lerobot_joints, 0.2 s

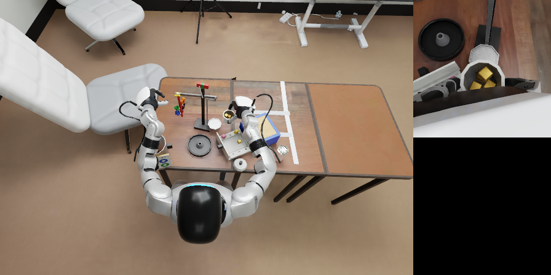R joints -48 -41 44 23 -12 28 30, 474 -115 139, 4 56 -83, 100 -5 1, 59, tips -20 98 174, -21 171 178, -20 111 95, -39 113 88, -57 125 83. L joints -44 32 -14 12 30 62 -33, 495 195 228, 47 -61 -64, 81 58 5, 22, tips 5 117 169, 5 152 171, 13 112 98, 34 115 95, 53 125 92. Camera -173 -20 1067, 49 1 -87, 4 -100 0
{"right_j1.pos": -48.2, "right_j2.pos": -40.5, "right_j3.pos": 44.2, "right_j4.pos": 22.7, "right_j5.pos": -12.2, "right_j6.pos": 28.0, "right_j7.pos": 29.6, "right_grip.pos": 56, "right_thumb_x.pos": -20.3, "right_thumb_y.pos": 97.6, "right_thumb_z.pos": 173.8, "right_index_x.pos": -20.6, "right_index_y.pos": 170.6, "right_index_z.pos": 177.6, "right_middle_x.pos": -19.9, "right_middle_y.pos": 111.3, "right_middle_z.pos": 94.5, "right_ring_x.pos": -39.5, "right_ring_y.pos": 113.5, "right_ring_z.pos": 88.4, "right_little_x.pos": -57.4, "right_little_y.pos": 124.9, "right_little_z.pos": 83.5, "left_j1.pos": -44.3, "left_j2.pos": 32.1, "left_j3.pos": -14.3, "left_j4.pos": 11.9, "left_j5.pos": 29.6, "left_j6.pos": 61.9, "left_j7.pos": -32.5, "left_grip.pos": 21, "left_thumb_x.pos": 5.3, "left_thumb_y.pos": 117.4, "left_thumb_z.pos": 168.8, "left_index_x.pos": 5.0, "left_index_y.pos": 151.9, "left_index_z.pos": 171.1, "left_middle_x.pos": 13.4, "left_middle_y.pos": 112.2, "left_middle_z.pos": 97.6, "left_ring_x.pos": 33.7, "left_ring_y.pos": 114.5, "left_ring_z.pos": 94.8, "left_little_x.pos": 53.0, "left_little_y.pos": 124.6, "left_little_z.pos": 92.0}

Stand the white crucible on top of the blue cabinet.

{"right_j1.pos": -46.5, "right_j2.pos": -48.1, "right_j3.pos": 40.8, "right_j4.pos": 18.9, "right_j5.pos": -9.8, "right_j6.pos": 26.0, "right_j7.pos": 32.2, "right_grip.pos": 41, "right_thumb_x.pos": -20.3, "right_thumb_y.pos": 97.5, "right_thumb_z.pos": 173.8, "right_index_x.pos": -20.6, "right_index_y.pos": 170.6, "right_index_z.pos": 177.6, "right_middle_x.pos": -19.8, "right_middle_y.pos": 111.3, "right_middle_z.pos": 94.5, "right_ring_x.pos": -39.5, "right_ring_y.pos": 113.5, "right_ring_z.pos": 88.4, "right_little_x.pos": -57.4, "right_little_y.pos": 125.0, "right_little_z.pos": 83.3, "left_j1.pos": -44.3, "left_j2.pos": 32.1, "left_j3.pos": -14.3, "left_j4.pos": 11.9, "left_j5.pos": 29.6, "left_j6.pos": 61.9, "left_j7.pos": -32.5, "left_grip.pos": 25, "left_thumb_x.pos": 5.3, "left_thumb_y.pos": 117.9, "left_thumb_z.pos": 168.6, "left_index_x.pos": 5.0, "left_index_y.pos": 151.7, "left_index_z.pos": 171.0, "left_middle_x.pos": 13.4, "left_middle_y.pos": 112.3, "left_middle_z.pos": 97.6, "left_ring_x.pos": 33.7, "left_ring_y.pos": 114.6, "left_ring_z.pos": 94.7, "left_little_x.pos": 53.0, "left_little_y.pos": 124.6, "left_little_z.pos": 92.0}
